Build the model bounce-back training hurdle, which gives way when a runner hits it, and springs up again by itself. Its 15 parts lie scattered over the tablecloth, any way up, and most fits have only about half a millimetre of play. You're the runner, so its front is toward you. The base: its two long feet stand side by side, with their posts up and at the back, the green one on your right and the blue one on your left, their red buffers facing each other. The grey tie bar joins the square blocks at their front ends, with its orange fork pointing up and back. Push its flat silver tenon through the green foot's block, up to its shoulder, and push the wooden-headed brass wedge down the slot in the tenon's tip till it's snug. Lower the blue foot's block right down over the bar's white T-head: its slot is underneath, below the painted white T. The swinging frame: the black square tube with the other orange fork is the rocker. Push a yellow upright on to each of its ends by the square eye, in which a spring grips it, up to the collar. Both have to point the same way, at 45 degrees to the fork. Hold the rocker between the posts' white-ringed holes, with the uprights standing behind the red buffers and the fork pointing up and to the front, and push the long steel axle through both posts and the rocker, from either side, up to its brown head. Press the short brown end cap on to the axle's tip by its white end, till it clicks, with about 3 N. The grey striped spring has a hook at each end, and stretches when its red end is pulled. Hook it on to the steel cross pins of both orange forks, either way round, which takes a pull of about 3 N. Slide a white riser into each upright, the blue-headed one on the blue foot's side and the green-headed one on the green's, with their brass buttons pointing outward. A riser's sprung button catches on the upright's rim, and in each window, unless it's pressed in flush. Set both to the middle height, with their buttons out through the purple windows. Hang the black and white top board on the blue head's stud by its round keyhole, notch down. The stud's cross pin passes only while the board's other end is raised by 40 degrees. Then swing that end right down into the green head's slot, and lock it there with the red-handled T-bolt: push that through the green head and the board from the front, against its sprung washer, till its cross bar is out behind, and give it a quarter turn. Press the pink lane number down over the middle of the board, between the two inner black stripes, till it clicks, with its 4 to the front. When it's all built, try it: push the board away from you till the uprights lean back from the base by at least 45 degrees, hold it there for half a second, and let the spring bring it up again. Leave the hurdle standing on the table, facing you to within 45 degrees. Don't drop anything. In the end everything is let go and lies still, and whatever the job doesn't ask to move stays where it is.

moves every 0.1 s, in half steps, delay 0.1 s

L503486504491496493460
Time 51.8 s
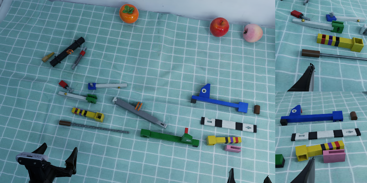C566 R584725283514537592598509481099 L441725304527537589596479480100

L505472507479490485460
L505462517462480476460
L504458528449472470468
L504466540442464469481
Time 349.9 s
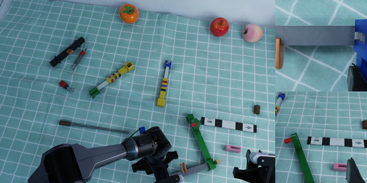C566 R580699293503561579600504493024 L513747288504598481405498470020

L500518500500498500490
L500516500
L500518500
L500518500498496502490
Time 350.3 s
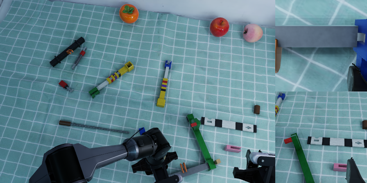C566 R580699293503561579600504493024 L513749288504598481405498469020

L500518500
L500514500
L500510500
L500508500
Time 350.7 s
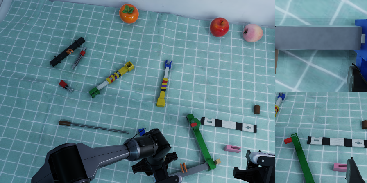C566 R580699293503561579600504493024 L513751288504598481405497469020

L500508500
L500506500
L500504500
hold
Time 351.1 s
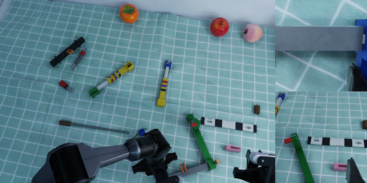C566 R580699293503561579600504493024 L513752288504598481405497469020

hold
L498504500
L498508500498496500490
L498506498
L496506499
L496506499
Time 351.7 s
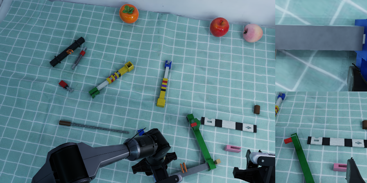C566 R580699293503561579600504493024 L513752288504598480405497468020

L498506498
L498506498500500502517
L498504498500500502517
L498504498500500502513
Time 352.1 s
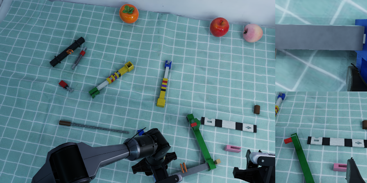C566 R580699293503561579600504493024 L514753289504598480406498467028

L496504499
L493504497
L494504499
L496502499
